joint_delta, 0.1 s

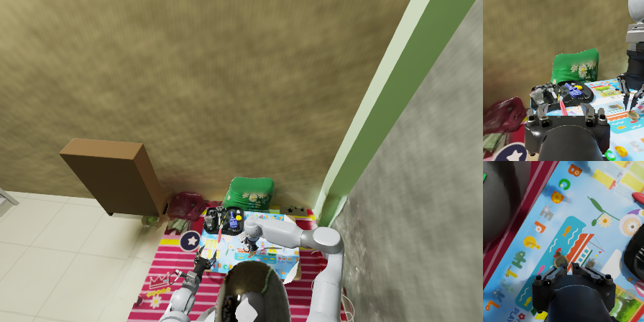R joints 29 72 -83 84 14 -31 -63, 460 -16 19, -1 0 -100, 83 55 -1, 9. L joints 100 -68 -33 -128 -15 15 1, 414 206 115, 93 -20 -32, -22 -97 -3, 68. Camera -43 26 1274, 70 4 -71, 9 -100 3

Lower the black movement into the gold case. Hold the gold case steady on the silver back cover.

R524497490503498546490499 L475523531504508529522476
